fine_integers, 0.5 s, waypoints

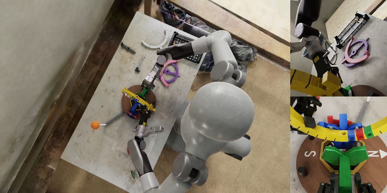R 350 -74 88, 11 82 -56, 99 -14 -1, 36. L 291 28 132, 18 -94 -29, -69 9 -72, 20. Camera 256 127 1434, 6 -12 -99, -91 -42 0
35021,-7447,8834,-17649,-15317,-9270,3610,29070,2776,13225,10095,-20716,16442,2016

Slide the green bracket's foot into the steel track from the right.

34564,-9726,10286,-17762,-15308,-9192,3666,29069,2775,13226,10088,-20713,16450,0
